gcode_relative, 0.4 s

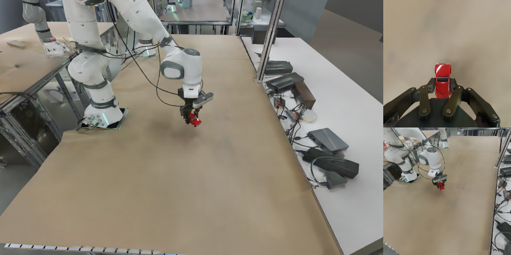R 485 -66 70, 1 1 -100, -70 -72 -1, 39. Camera 518 -853 716, -3 74 -67, 100 4 0

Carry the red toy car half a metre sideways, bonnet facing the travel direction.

G91 G1 X-0.3 Y-0.1 Z-0.9 A0.0 B0.0 C0.0 S0.5
